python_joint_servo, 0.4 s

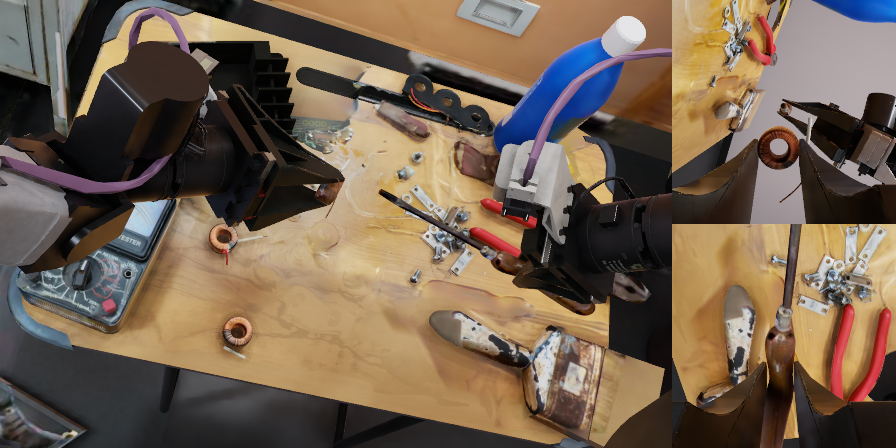R joints -22 96 72 -74 -29 -107, 272 -282 107, 7 50 -86, 99 -14 0, 19. L joints -32 92 34 33 23 -94, 294 -72 128, 50 -78 -38, 40 -18 90, 29. Camera -1 2 698, 41 -15 -90, 17 -96 24
right.servo_j([-0.387, 1.668, 1.253, -1.296, -0.514, -1.860])
right.gripper.move(0.019)
left.servo_j([-0.555, 1.609, 0.601, 0.580, 0.408, -1.636])
left.gripper.move(0.029)

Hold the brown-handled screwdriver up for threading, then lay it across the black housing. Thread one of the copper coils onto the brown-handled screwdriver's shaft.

right.servo_j([-0.388, 1.666, 1.253, -1.296, -0.514, -1.860])
right.gripper.move(0.000)
left.servo_j([-0.585, 1.673, 0.638, 0.618, 0.310, -1.685])
left.gripper.move(0.015)
